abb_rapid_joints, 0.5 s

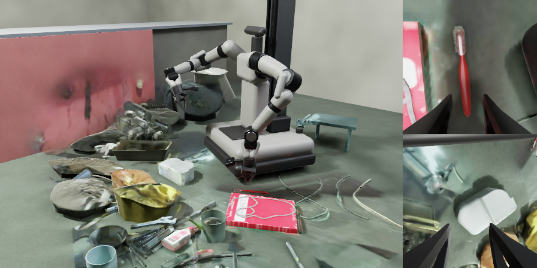R joints -37 64 -38 -111 -9 -58 -78, 346 -137 322, -22 36 -91, 12 93 34, 41. L joints -25 85 -70 -109 53 34 -14, 174 330 85, -10 -24 -97, -47 -85 26, 32. Camera 896 1711 876, -31 -89 -34, -94 33 0
T_ROB_R: MoveAbsJ [-36.8,64.2,-38.2,-110.9,-9.0,-58.1,-78.3], vmax, fine, tool0;
T_ROB_R: g_MoveTo 40.6;
T_ROB_L: MoveAbsJ [-24.9,84.6,-70.3,-109.0,53.2,33.7,-14.2], vmax, fine, tool0;
T_ROB_L: g_MoveTo 32.0;

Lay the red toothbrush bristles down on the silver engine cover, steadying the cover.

T_ROB_R: g_MoveTo 41.9;
T_ROB_L: MoveAbsJ [-24.1,76.2,-65.3,-101.5,55.2,39.2,-18.9], vmax, fine, tool0;
T_ROB_L: g_MoveTo 33.0;
